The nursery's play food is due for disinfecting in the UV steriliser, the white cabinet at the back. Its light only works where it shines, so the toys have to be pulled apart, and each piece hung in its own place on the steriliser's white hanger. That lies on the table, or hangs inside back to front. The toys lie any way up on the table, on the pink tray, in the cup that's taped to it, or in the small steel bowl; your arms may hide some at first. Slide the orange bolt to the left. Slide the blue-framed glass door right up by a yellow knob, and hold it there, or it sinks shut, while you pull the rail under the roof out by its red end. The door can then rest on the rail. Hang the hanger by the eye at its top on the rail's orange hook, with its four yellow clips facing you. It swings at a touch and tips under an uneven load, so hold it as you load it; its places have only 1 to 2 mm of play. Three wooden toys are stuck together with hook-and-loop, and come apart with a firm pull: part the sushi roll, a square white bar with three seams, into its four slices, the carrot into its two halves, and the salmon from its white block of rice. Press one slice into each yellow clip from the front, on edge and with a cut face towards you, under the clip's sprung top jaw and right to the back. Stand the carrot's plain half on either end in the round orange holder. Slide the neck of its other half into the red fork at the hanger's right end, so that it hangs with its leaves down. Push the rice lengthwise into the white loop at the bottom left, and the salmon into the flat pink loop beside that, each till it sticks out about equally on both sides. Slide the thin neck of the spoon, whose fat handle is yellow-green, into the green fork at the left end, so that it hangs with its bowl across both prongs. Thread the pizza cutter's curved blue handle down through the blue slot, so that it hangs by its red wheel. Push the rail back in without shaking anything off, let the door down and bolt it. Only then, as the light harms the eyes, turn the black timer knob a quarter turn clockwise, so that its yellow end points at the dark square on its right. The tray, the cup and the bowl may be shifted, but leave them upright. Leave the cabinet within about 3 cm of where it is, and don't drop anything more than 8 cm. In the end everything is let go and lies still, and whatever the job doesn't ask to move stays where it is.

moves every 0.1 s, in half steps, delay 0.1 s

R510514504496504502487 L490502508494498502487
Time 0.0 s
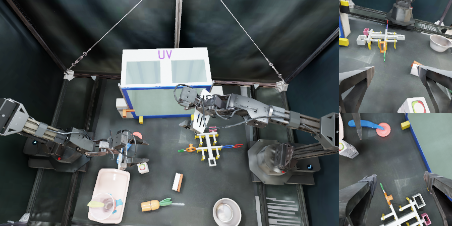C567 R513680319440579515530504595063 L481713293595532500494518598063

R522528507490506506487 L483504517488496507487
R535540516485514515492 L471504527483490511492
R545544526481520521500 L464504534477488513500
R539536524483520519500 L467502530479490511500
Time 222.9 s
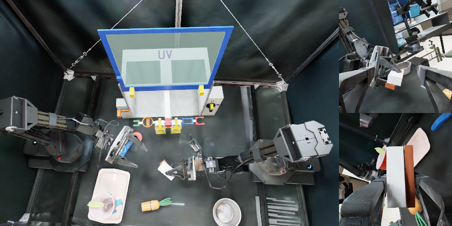C567 R496710274401513490506587549031 L477695283583493444551468580061

R462476502503476518490 L498512496
R466484500503482514490 L498512494
R468488500500486510490 L498510496
R468490500500488508490 L498510496
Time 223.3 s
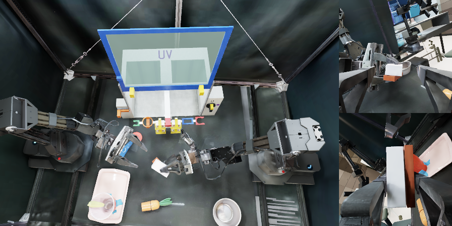C567 R491702274403501478490586549031 L477695283583493444551468580061

R472496503500490506490 L498510496
R474500505500494506490 L498510496
R478504505500494504490 L498510496
R482508503 L498510496
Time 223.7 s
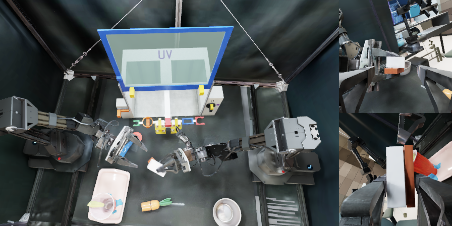C567 R488698274404496472483586548031 L477695283583493444551468580061

R482510505500498502490 L498510496
R480508503500498502490 L498506496
R480506505500496502490 L498504498
R482508505 L498504498
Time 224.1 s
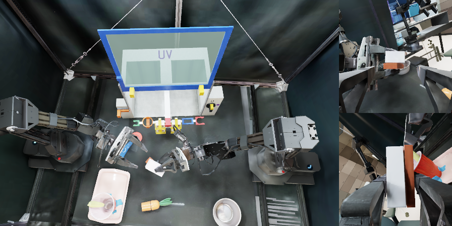C567 R486696274405494470480585548031 L477695283582494444552468579061

R484512505 L498504500
R488516505 L498502500
R488520505 L498502500
R490520504 L498502500
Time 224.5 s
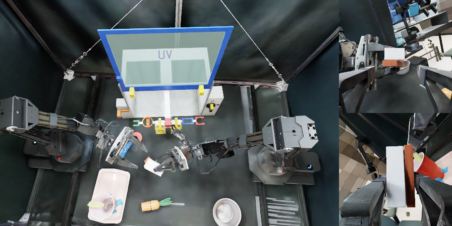C567 R485695274405493469478585548031 L477695282582494444552468579061

R490520504 L498504500
R490520502 L498504500
R490520504
R490520504
R492514504 L498504500
R494506502 L498504500
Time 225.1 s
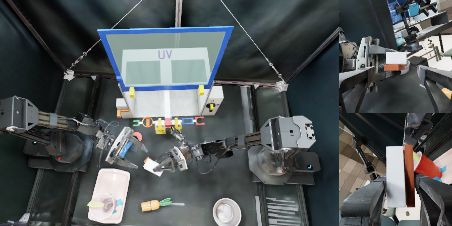C567 R485698275405495469480586547031 L477695282582494444552468579061

hold
hold
hold
hold
hold
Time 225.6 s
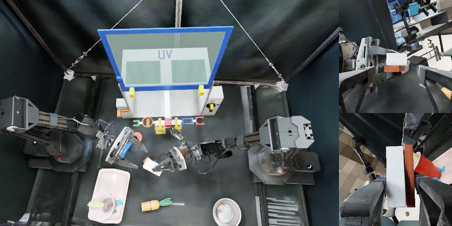C567 R484698275405495470480586548031 L477696282582494444552468579061

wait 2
L506498496
L512498489
L519496483500500498500
L525492481
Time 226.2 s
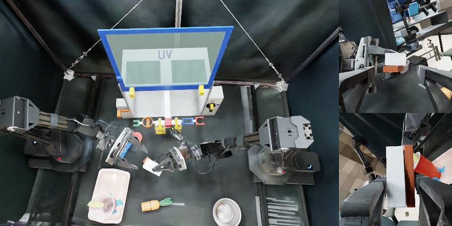C567 R484698275405495470480585548031 L478696281582494443552469579061

L527492483
L523490487502500496500
L518490493
L516492493
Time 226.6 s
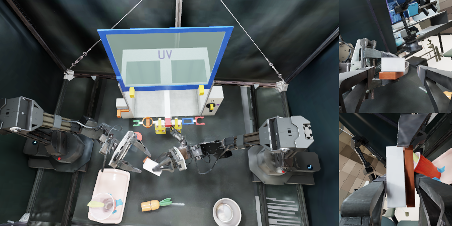C567 R484698275405495470480585548031 L481696278582494443552468579061

L518492493
L519490489
L518490491502500496500
L516490493
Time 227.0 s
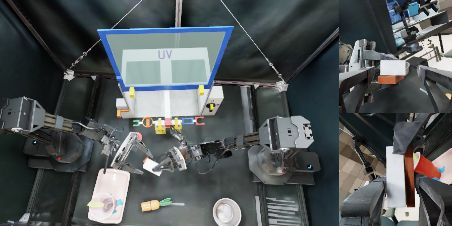C567 R484698275405495470480585548031 L483696277582494443552467579061

L512492497
L508492500
L506490500
L506490500
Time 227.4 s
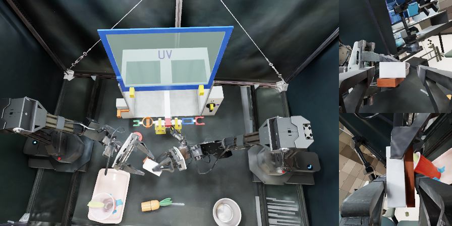C567 R484698275405495470480585548031 L484696276582494443552467579061

L506492500
L506490502
L506490500
L506490500
L506492500
L506490500
L506490500
L506492500
L502492500
L502496500
L502496500
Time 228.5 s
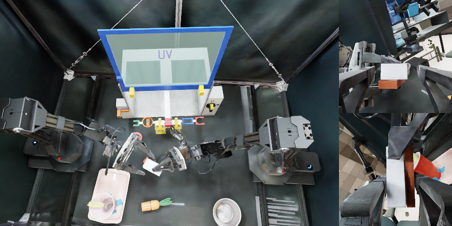C567 R484698275405495470480585548031 L484695276582493443552466579061

L502494500
L502496500
L502494500
L502494502
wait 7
R500500500496502496490 L500500500502498502500
R500500500494504492490 L500498498504498506500
R502498500487508483490 L502502500507494514500
R506492494483512475490 L502502500511492517500
R509482488479512471490 L504502498513492519500
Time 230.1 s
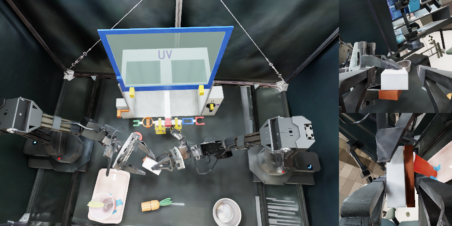C567 R483699276403502475491590543031 L485695277584501446551466579061

R510486490478514469490 L504504500515492521500
R508488492478514469490 L504506500515490521500
R508488492478514469490 L504506500515490521500
R506482494479512471490 L504504500513490519500
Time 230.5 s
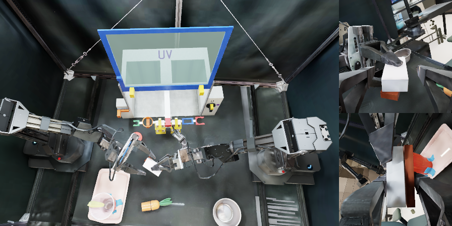C567 R484700276404520482513594531031 L485696277586516451552466579061

R504480494481512473490 L504502498513492519500
R504478492487508483490 L504502500511494514500
R502478492492504490490 L504502500508496510500
R500480492
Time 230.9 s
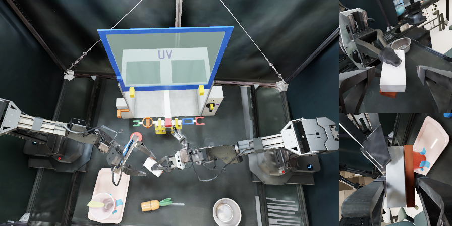C567 R485700275406532486529594520031 L485697277585528456551466579061

R500478494 L502498500
R500480494 L502498498500500500460
R500478494 L502498500498500500460
R500480494 L502496498498500500460
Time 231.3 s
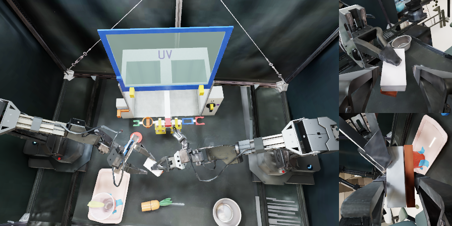C567 R485700275407533486530593520031 L485697277586528457551466579034

R500480496 L500502498498500500466
R500480496 L500500498498500500467
R500482496 L500502498498500500466
R500482496
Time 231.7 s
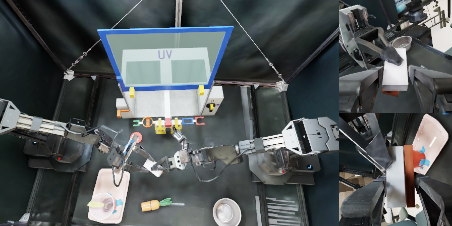C567 R485700275407533486530593519031 L485697277586528457551466579034

R500482498
R500484498
R498484498 L500504498
R498486496
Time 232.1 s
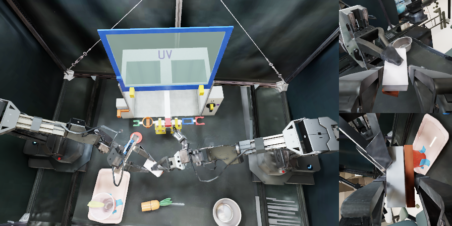C567 R485699275407533486530594519031 L486696277586527456551466579034

R500488498 L500506500
R500488498
R498486496
R498486498
R500488496
R500488498
R500488498 L500506498
R498486498 L500504500
R498486500
R498488498
R498486498
R500486498 L500504502
R498486500
R498486500
R500486498
R498486500
R498486498
R498486498
R498486498
R498486500
R498486500
R498486498
R498486500
R498486498
R500486498 L500500500502500500514
R498486498 L498502500500500500513
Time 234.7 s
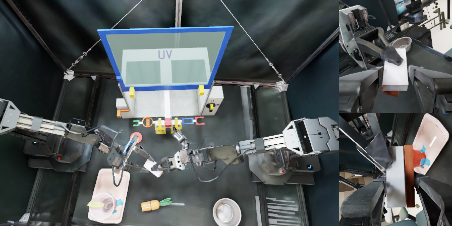C567 R485699275407533486530593520031 L486696276586527456551466579035

R498486500 L500500500500500500511
hold
L498496498
L500496500
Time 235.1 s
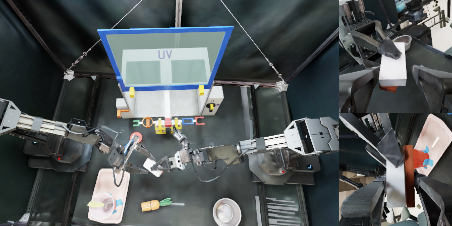C567 R485697275406531486528594519031 L486697277585529457551466579045

L500498500502498500500
L500500500
L500502502502498502500
L500502502502498500500
hold
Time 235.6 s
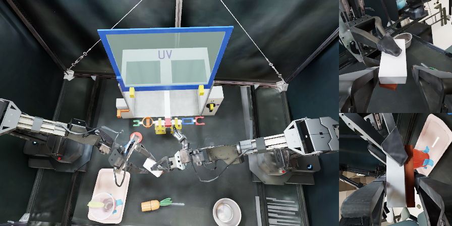C567 R485697275406531486528594520031 L486699278586531459551467579045

L500496500502498500500
L498496498502500500460
L498492498502500498460
L498492496500502496466
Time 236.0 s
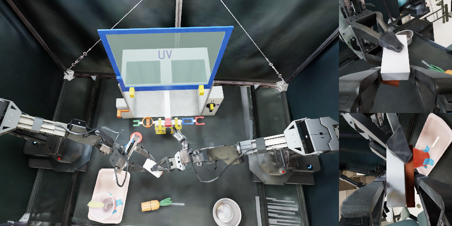C567 R485697274406531485528594520031 L486700278586533460550466580034

L500492496500502496466
L500492496498502496467
L500492496
L498492496
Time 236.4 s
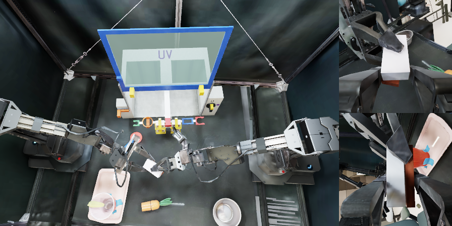C567 R485697274406531485528594520031 L486700278586532460550466579034

R500502504 L498492496
R500504502 L500492498
L500492496
L500494496
R500502504 L498492496
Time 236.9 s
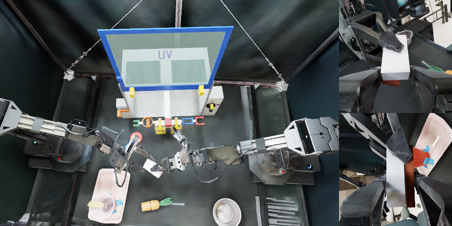C567 R485697274406531485528594520031 L486700278586532459550466579034

R500502504 L498492498
L498492498
R500504502 L498492498
L498492498
R500502504 L498492496
R500502504 L498494498
L500492498
L500492498
L500492498
L498494496
L498492496
L500492498
L500492498
L500492498
L500494496
L498492496
L500492498
L500492498
L498492496
L498494496
L500494496
R500502500500500500514 L498494496
R500500502500502500506 L500494498
L500492496
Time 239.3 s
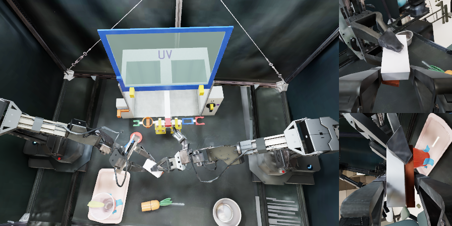C567 R485697275406531486528594520039 L486699278586532459550466579034

R502502490 L500492496
R503502486 L500492498
R503502484 L500494498
R501500484 L500492498
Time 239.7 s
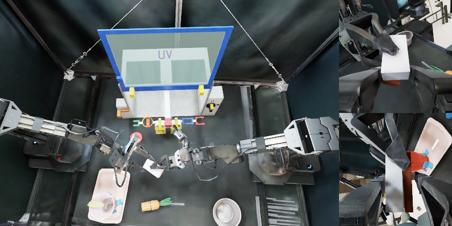C567 R485697276406531487528594520037 L486699277586532459550466579034

R503502482 L500494498
R503502484 L498494498
R503502484 L500494498
R501500484 L500494498
R501500484 L500492498
R501500484 L500492498
R503502482 L500492498
R503502484 L500492498
R501500488 L498494498
R501502486 L500494498
R503502486 L500494498
R501500488 L500494498
R501502486 L500494498
R503502486 L498496500
R503502486 L500494498
R503502486 L500494498
R501500486 L500494498
R503502486 L500494498
R501500486 L500494498
R501500488 L500494498
R501500488 L500494500
R501500488 L498494498
R501500486 L500494500
R501500488 L500494500
R501502488500496500516 L500494498
R502500490500496500516 L500494498
R502502496500498498510 L500494498
R500500496 L500494500
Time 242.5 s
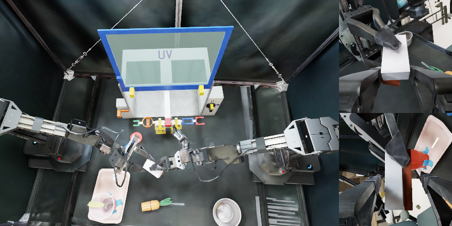C567 R485697275406531486528594520052 L486699277586531459550466579034

R504498500 L500494500
R506496500 L502494500500500496490
R526490501498502502500 L506494500499500484490
R546482506 L512498499497502472490
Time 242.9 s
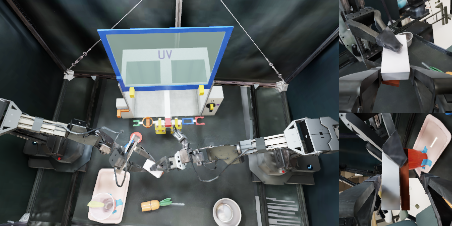C567 R486698275406532486529593520052 L486699277587529459549464579034

R568474505490510506500 L518508497498498466490
R580476506486516511500 L524510499502494464490
R564484503486514509500 L518512499501492474490
R564494505483514511500 L518516497505492480490
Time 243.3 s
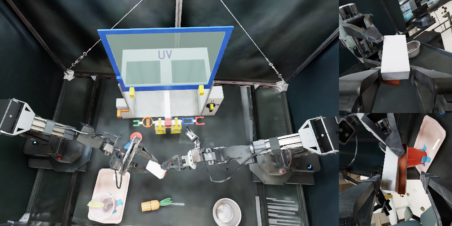C567 R498695276404528491527596513053 L490700276591512460541453578034

R571506511481518511500 L518520499511488479490
R579510512481520513500 L520522497513488479490
R580518508481522513500 L520522495515486479490
R580526508481522513500 L522522497517486481490
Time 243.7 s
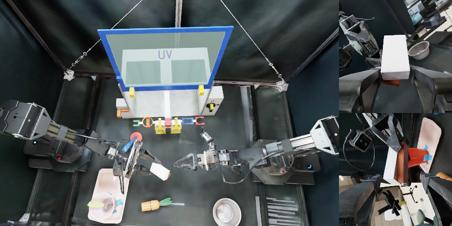C567 R510697278402521499521598499053 L493705276594504467529442576034

R576530508483520513500 L522518495519486481490
R572538503481524513500 L526518495523484479490
R570546497475528515500 L532520496527480479490
R548540492482518509500 L522512497517486485490
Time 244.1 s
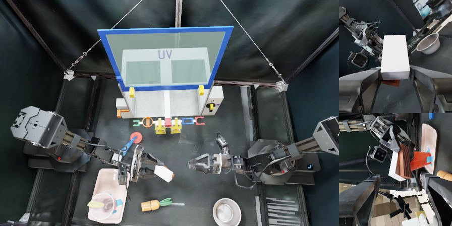C567 R522702278401513511511598483053 L498710275597498476516429568034

R527542483484520509500 L522512497519484485490
R513546481482524509500 L526512499523482483490
R509538474486518509500 L520510497519486485490
R495526474488514509500 L516506495515488487490
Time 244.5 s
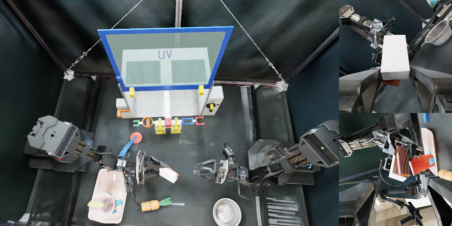C567 R526709274403509520503596472053 L501713274598493484504420559034

R487520479490514506500 L514504499514488489490
R485518477492510504500 L514502499512488489490
R487516479494508504500 L512500497510490490490
R489512485494508504500 L512498497510492492490
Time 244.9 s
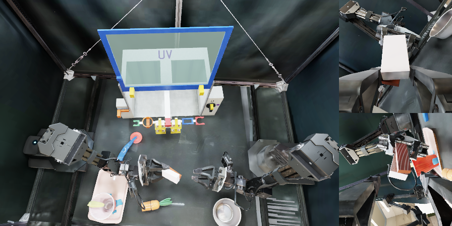C567 R524712271404507527497594467053 L503715275599490490496415553034

R491510488496506502500 L508496498508496494490
R494508490 L510498498508494494490
R496506492498502502500 L510498500510492492490
R496504494 L512500497512490489490
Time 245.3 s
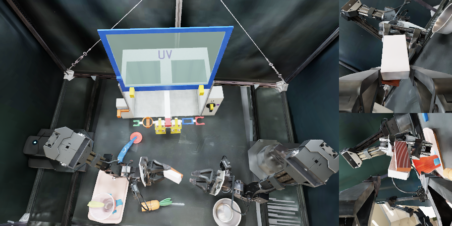C567 R522713269405506530495593465053 L505717275599488494492412547034

R498504492 L510498498510492492490
R498504496 L506496498506496494490
R500504498 L506492498502498494490
L504490498
